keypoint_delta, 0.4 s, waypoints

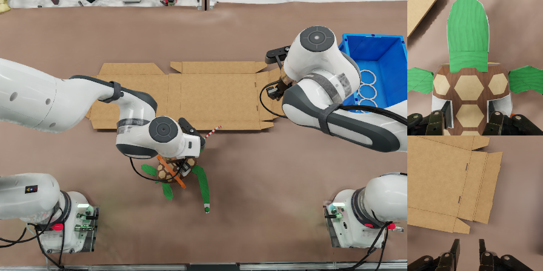R 269 798 446, 8 98 15, 97 -11 23, 27. L -99 957 259, 0 100 0, 68 0 -73, 47. Camera 1036, 0 93 36, 100 0 0

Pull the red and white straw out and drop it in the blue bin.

R477498491484496510463496536 L500500500473500529527500471
